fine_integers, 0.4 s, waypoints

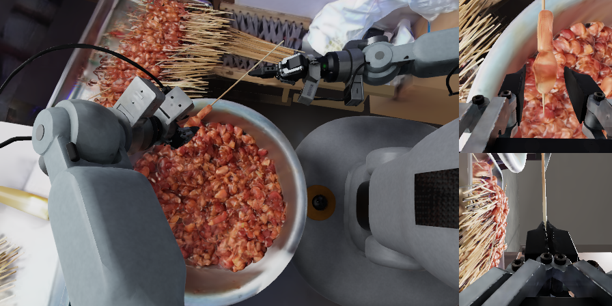R 328 -266 447, 98 18 0, 0 0 100, 2. L 451 -134 453, -31 -35 -88, -75 66 0, 35. Camera 350 40 1076, 2 -18 -98, -99 -10 0
32844,-26587,44682,11136,13398,13479,171,45110,-13360,45294,11038,-24392,2746,3511

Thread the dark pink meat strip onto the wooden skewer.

32840,-26594,44668,11140,13405,13487,0,43772,-12092,48242,11041,-24397,2753,3514
